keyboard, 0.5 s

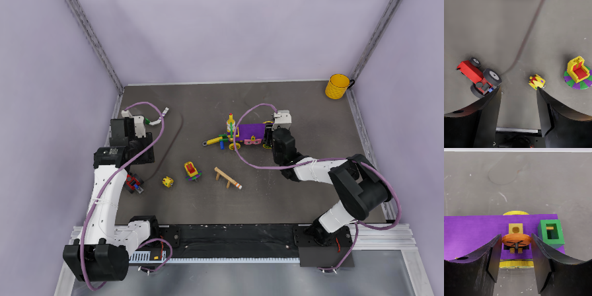R 167 838 553, -3 25 97, 100 0 3, 39. L -306 772 408, -4 80 60, 100 1 6, 46. Camera 954, -4 87 49, 100 4 0

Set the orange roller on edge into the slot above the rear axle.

R> f10 x39
